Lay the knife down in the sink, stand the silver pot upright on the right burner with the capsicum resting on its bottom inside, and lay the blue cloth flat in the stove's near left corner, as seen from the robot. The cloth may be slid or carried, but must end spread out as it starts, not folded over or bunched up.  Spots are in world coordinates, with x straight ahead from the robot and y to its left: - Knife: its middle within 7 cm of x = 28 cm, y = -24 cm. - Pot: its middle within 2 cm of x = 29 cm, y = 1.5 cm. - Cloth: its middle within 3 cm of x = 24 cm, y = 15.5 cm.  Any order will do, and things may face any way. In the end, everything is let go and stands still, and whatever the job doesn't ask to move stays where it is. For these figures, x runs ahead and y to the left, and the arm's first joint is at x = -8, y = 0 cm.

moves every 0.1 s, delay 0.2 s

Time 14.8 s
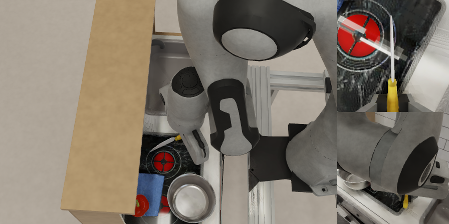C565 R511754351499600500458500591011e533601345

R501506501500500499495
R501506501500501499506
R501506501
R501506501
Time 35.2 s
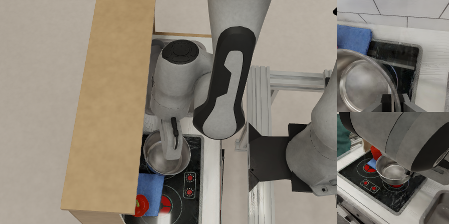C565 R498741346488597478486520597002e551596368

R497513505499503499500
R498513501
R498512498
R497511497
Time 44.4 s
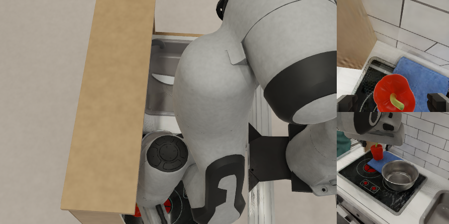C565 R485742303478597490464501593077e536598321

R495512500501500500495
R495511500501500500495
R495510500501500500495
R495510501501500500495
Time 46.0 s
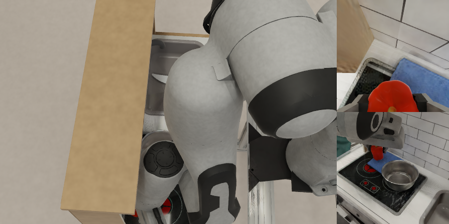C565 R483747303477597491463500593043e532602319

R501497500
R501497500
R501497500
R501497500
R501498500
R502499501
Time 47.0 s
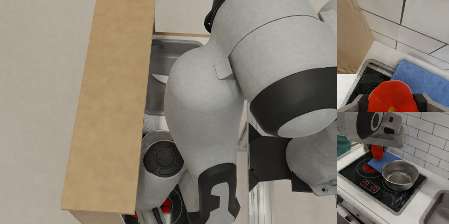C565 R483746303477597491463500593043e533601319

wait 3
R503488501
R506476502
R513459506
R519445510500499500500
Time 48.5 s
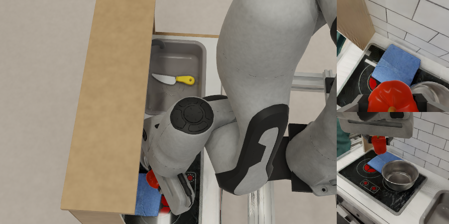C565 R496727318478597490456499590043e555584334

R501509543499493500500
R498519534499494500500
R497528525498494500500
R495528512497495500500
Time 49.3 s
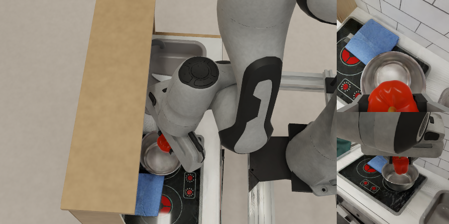C565 R500733337480597490449499586043e551588346

R489528497
R489525498
R489522500
R490521501
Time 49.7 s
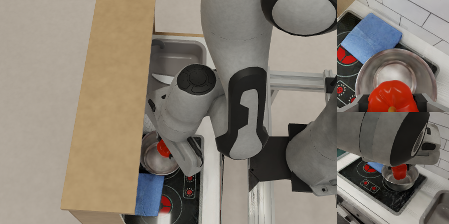C565 R500739336481598489449500586043e544592346

R491521500
R491522499
R491522499
R491520499
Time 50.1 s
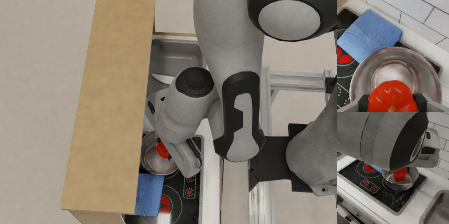C565 R500742337481598489449500586043e540595346

R491517499
R491514500
R491512500
R492511500
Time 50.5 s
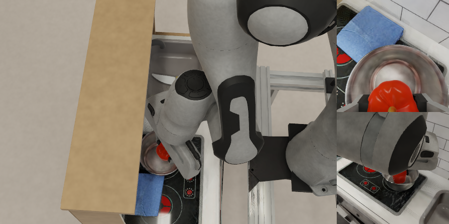C565 R500744336481598489448500586043e538597346

R492511500
R494511499
R496510499
R498507499
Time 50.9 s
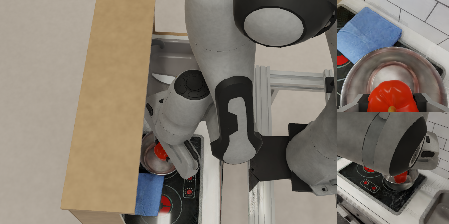C565 R498745337479597488448499586043e536598347

R500503499
hold
R501498500
R501498500
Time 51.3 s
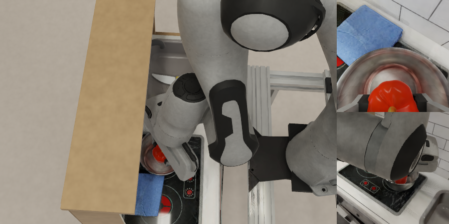C565 R497747336479597488448500586043e534601347

R501498500500500500514
R501498500500500500514
R501498500500500500510
R501498500
R501498500
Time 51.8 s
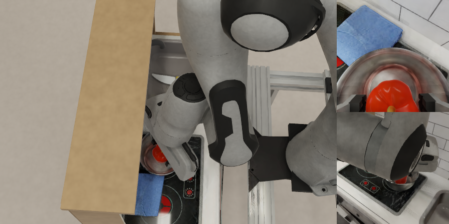C565 R497747336479597488448500586057e534601347

R501498500
R501498500
R502498500
R502485501
R503473501
R503457501
R505443501
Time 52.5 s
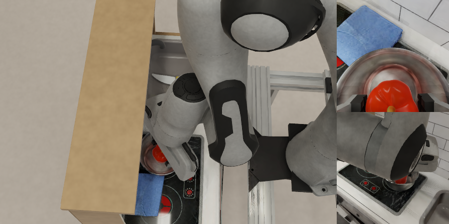C565 R497746336479597488448499586056e536599348

R503448496500498499500
R503458493501498499500
R499480482502495499500
R494499469502493498500
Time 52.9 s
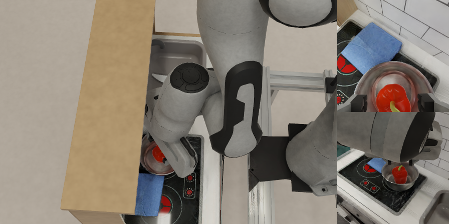C565 R495734335479597486446500584056e545592349

R492509465501493497500
R488510459501491497500
R484508458501490497500
R485507468501492497500
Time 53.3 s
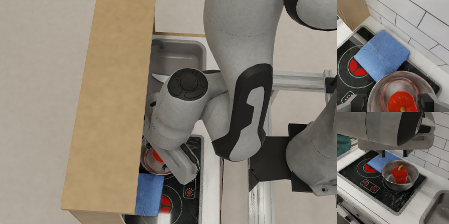C565 R495733326480597486438499579056e548589345

R486505472500493497496
R488504473500494498500
R489513476500495498495
R490521480500497498495
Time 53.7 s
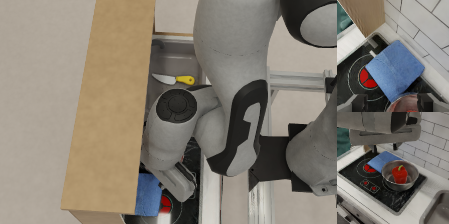C565 R492733316483598486430499572047e545590340

R491526485500498498495
R491528489499499498496
R491523492
R492520495499501500495
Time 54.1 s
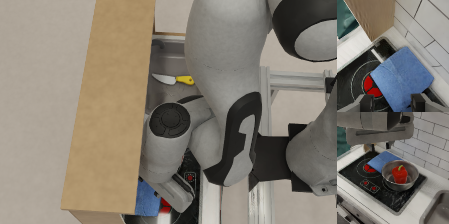C565 R490738311486598486427499568035e541593337

R492517497499502500496
R493516497499502500495
R493515496
R493515497499502501505
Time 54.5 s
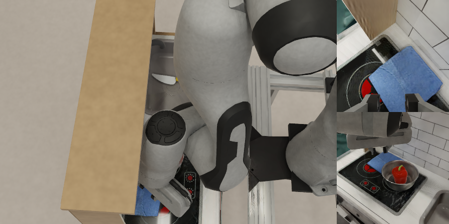C565 R490741310486598486427500568022e537596335

R493515497499501501495
R494513498
R494510498
R494507498
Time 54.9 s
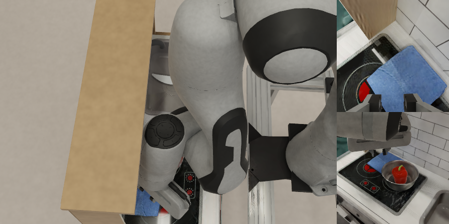C565 R489744310486598486427500568029e535598334

R494505499
R494505499
R495505499
R496505499
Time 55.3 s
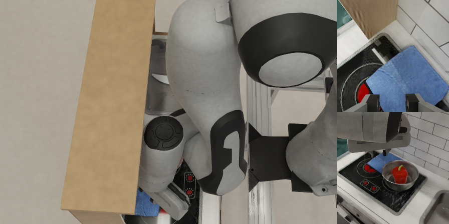C565 R489745310486598485427500568028e534599333

R497504499
R499503499
hold
hold
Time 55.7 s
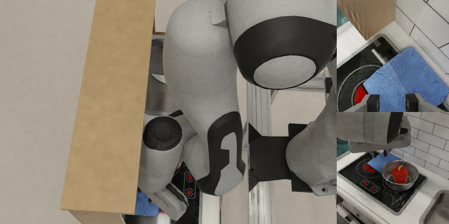C565 R488746310486598485427500568028e532600333

hold
R500498500
R500498500
R500498500
R500498500
R500498500
R500498500
R500498500
R500498500
R500498500
R500498500
R501498500
R501498500
R501498500
R501498500
R501504500
R501511500
R501518500
R500523499
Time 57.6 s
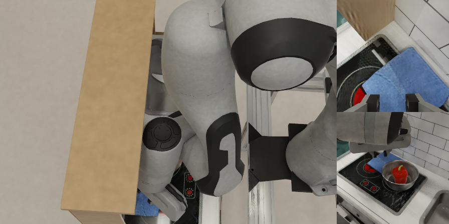C565 R488746310485598485427500569028e532601333

R500526499
R499528499
R498528499
R497527500
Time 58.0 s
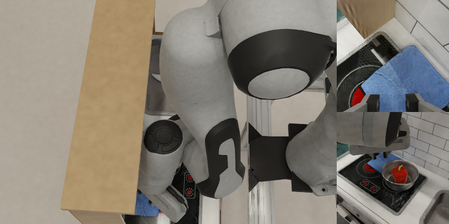C565 R488750309485598486428499569028e530603331

R497526499
R497525499
R497524499
R497524500
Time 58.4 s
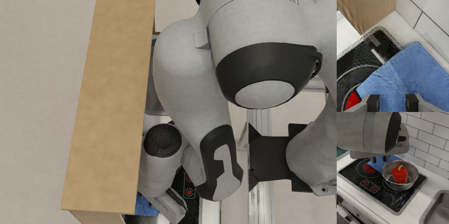C565 R488753309486598485428500570028e527606330

R504523497500499499500
R512520493501499498500
R523519488503499497500
R534518484504499495500
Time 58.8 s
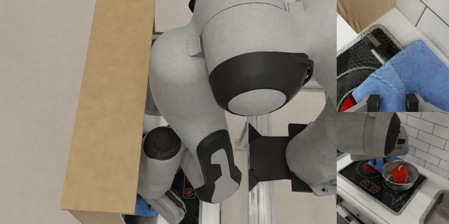C565 R487755309485598486428499570028e526608327

R545516480505498493500
R553515479505498491500
R557512481506499491500
R555511486506499491500
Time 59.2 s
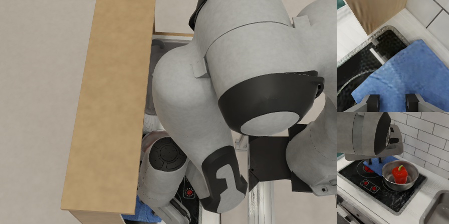C565 R494755302486598489428498570028e528607318

R546511493505499492500
R540510496505499492500
R533509499504500493500
R530508501504500493500
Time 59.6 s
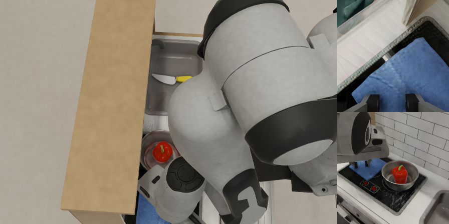C565 R503755297490599492428498569028e531605311

R528508501504500494500
R525507501504500494500
R524507501504500494500
R523508501504499494500
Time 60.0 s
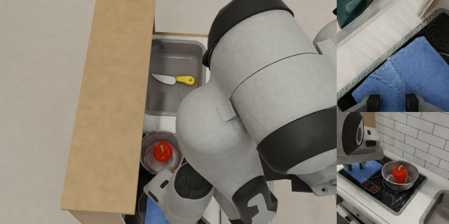C565 R508755296492599493428499569028e533605308

R522507501504499495500
R521507501504500495500
R518507502503500495500
R516506504503500495500
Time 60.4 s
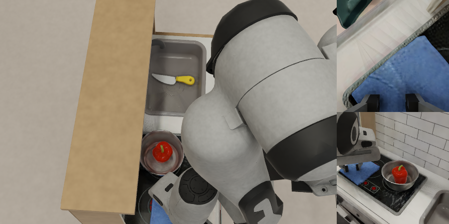C565 R511755294494600495428499569028e534604306

R513506505502500496500
R512506505502500496500
R500500500500500500500
hold
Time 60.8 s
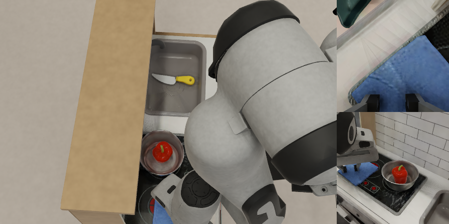C565 R511755294494600495428499569028e535604306

hold
hold
hold
hold
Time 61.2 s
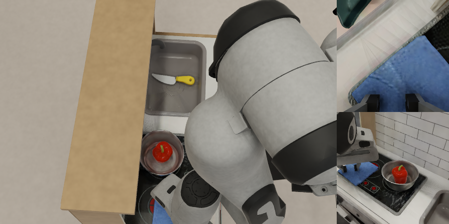C565 R511755294494600495428499569028e535604306

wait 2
R501488501500501500500
R501476501500502500500
R501462503500509498511
R503451506501516497511
R504449509501522496519
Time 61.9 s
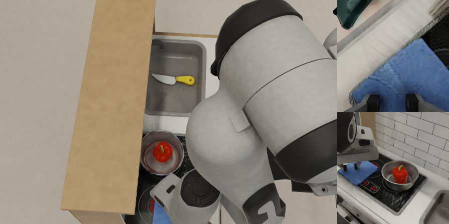C565 R510752294493600495430498571032e538600307

R505452510501525496512
R507457512500526496519
R507463512500526496511
R507467512500526496518
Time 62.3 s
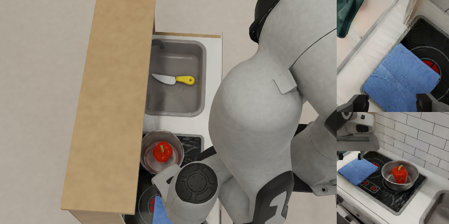C565 R509740295495600498449499586055e549590313

R506469512501525496511
R505474509501521496512
R505478508501516497505
R504486507500510498500
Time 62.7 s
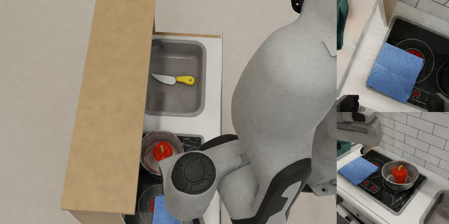C565 R510731298499600499472500596075e558584318

R505492506500505499500
R505496505
R505498505
R504498504
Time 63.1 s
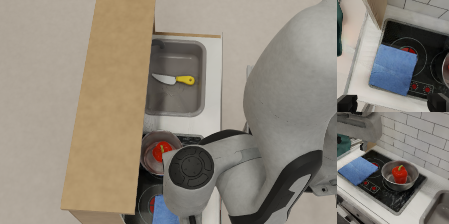C565 R510728298499600499480501598077e563581320

R503498504
R503498504
R502498503
R501498502
